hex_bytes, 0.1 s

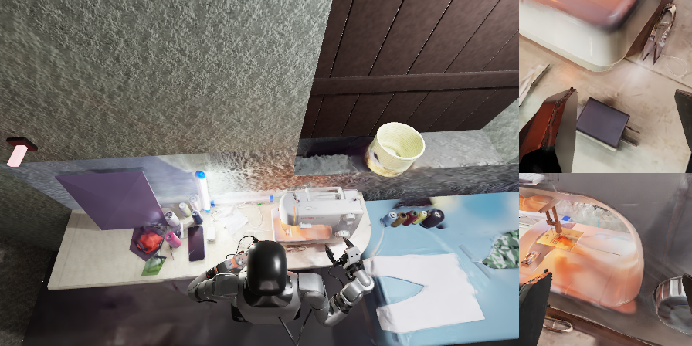R 320 1012 262, -38 26 89, 92 4 38, 80. L 44 1131 265, 70 55 45, 55 -1 -84, 59. Camera 1217, 1 86 50, 100 -1 0

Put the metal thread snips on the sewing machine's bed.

8008008008008008000008188368447D980F81D4C8
